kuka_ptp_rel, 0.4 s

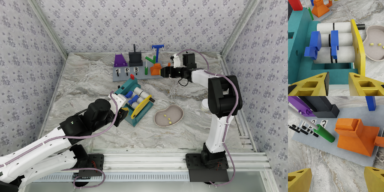R joints 9 117 76 -2 -36 8, 497 -126 100, 49 67 -56, 45 -74 -49, 61. L joints -52 48 37 -24 -9 -5, 206 95 203, 64 -53 -56, -65 -76 -2, 22. Camera -112 -3 855, 50 1 -86, 0 -100 -1

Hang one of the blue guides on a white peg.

R: GRIP(60.0)
L: PTP_REL {A1 0.34, A2 0.06, A3 0.08, A4 0.06, A5 0.57, A6 0.10}
L: GRIP(22.2)
